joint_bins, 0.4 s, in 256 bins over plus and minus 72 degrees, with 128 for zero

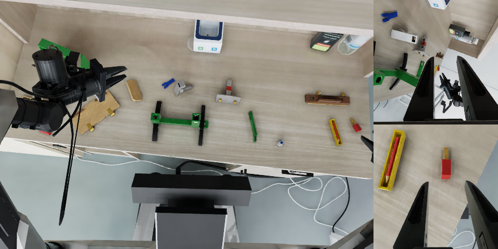R joints -51 134 -47 -35 58 -58, 315 -555 48, 71 28 -64, 39 -92 2, 37. L joints -8 112 -48 -43 -38 -72, 440 175 191, 54 -71 -45, 39 -27 88, 22. Camera 152 -2 830, 23 0 -97, 2 -100 0

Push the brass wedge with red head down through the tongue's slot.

128 129 127 129 128 127 91 128 128 128 128 128 128 54
